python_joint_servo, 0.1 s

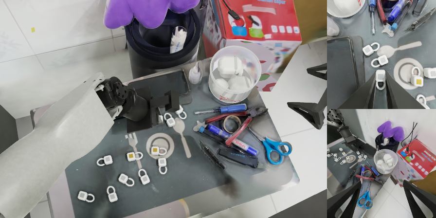R joints 41 -28 -25 134 -17 -36 37, 363 -319 199, 71 44 -55, 53 -85 0, 89. L joints 57 34 -91 -87 15 18 52, 488 -38 23, -18 -47 -86, -93 38 -1, 18. Camera 175 94 984, 32 -15 -93, -43 -90 0
right.servo_j([0.717, -0.488, -0.433, 2.337, -0.302, -0.635, 0.637])
right.gripper.move(0.089)
left.servo_j([0.996, 0.586, -1.590, -1.520, 0.259, 0.321, 0.904])
left.gripper.move(0.018)

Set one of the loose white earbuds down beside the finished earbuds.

right.servo_j([0.715, -0.489, -0.434, 2.337, -0.300, -0.637, 0.634])
left.servo_j([0.982, 0.579, -1.578, -1.512, 0.243, 0.325, 0.915])
left.gripper.move(0.033)
